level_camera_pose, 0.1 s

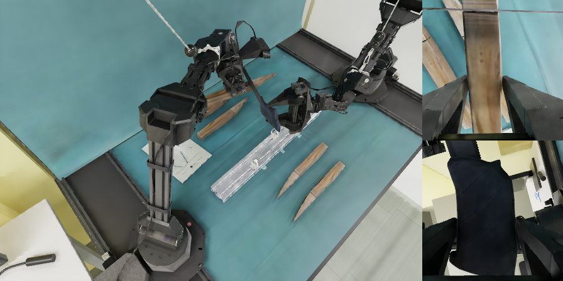R 172 610 511, -99 2 -15, 6 96 -27, 47. L 68 635 624, 19 98 5, 32 -2 -95, 27. Camera 792, 0 83 56, 100 0 0
R543652378401502485506596473047 L517659406519598505532498405027

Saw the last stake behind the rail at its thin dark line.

R550655369403504476510596475003 L517658406520598506532499405000
